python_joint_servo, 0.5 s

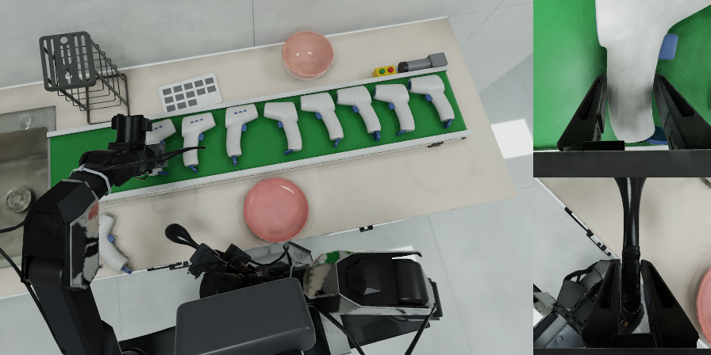R joints 77 116 -61 -9 -30 19, 179 81 113, 50 47 -73, 68 -74 -1, 15. L joints -20 126 -93 26 9 -12, 464 195 69, 39 -2 -92, -8 -100 -1, 39. Camera 148 -30 855, 24 -6 -97, -22 -97 0
right.servo_j([1.342, 2.032, -1.059, -0.151, -0.531, 0.339])
right.gripper.move(0.015)
left.servo_j([-0.349, 2.206, -1.631, 0.446, 0.151, -0.211])
left.gripper.move(0.039)

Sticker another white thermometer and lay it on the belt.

right.servo_j([1.344, 2.032, -1.059, -0.149, -0.530, 0.339])
right.gripper.move(0.000)
left.servo_j([-0.346, 2.213, -1.622, 0.419, 0.152, -0.207])
left.gripper.move(0.060)
